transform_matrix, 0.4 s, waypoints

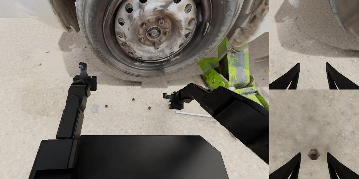R 531 -217 22, 5 26 -97, 98 -17 0, 49. L 599 268 229, 82 8 -56, 3 -99 -11, 50. Base. Camera 220 25 761, 50 0 -87, 0 -100 0
right matrix: 0.166 0.985 0.050 0.531 0.951 -0.174 0.257 -0.217 0.262 0.005 -0.965 0.022; gripper: 0.049
left matrix: 0.570 0.028 0.821 0.599 -0.070 -0.994 0.083 0.268 0.819 -0.105 -0.564 0.229; gripper: 0.050
base: 0.000 0.000 0.000

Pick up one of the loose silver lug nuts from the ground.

right matrix: 0.169 0.985 0.048 0.532 0.951 -0.175 0.256 -0.215 0.261 0.002 -0.965 0.016; gripper: 0.050
left matrix: 0.570 0.030 0.821 0.599 -0.069 -0.994 0.084 0.269 0.819 -0.105 -0.564 0.229
